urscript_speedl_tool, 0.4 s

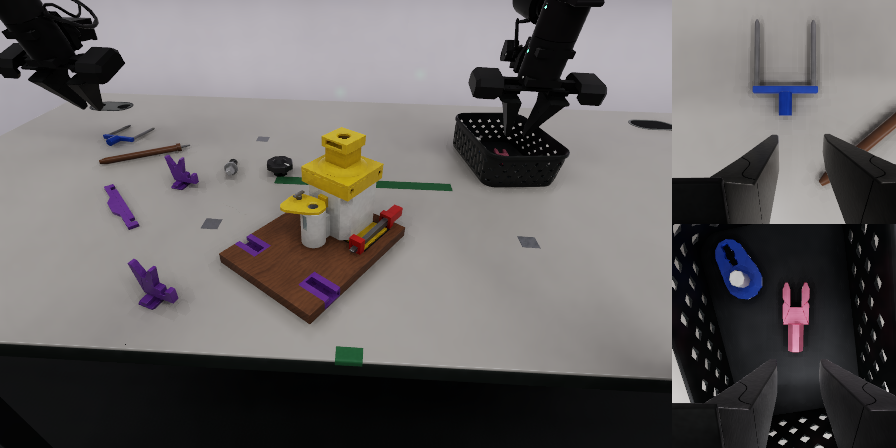R 308 229 579, 1 99 13, 99 1 -12, 28. L -418 213 617, 8 95 31, 98 -2 -20, 30. Camera 301, 1 60 80, 100 -2 0

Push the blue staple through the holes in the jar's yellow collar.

speedl(in_tool([0.000, 0.000, 0.000, 0.00, 0.00, 0.00]), a=5) # right
rq_move(167) # right
speedl(in_tool([0.003, -0.012, 0.031, 0.03, 0.01, 0.01]), a=5) # left
rq_move(164) # left
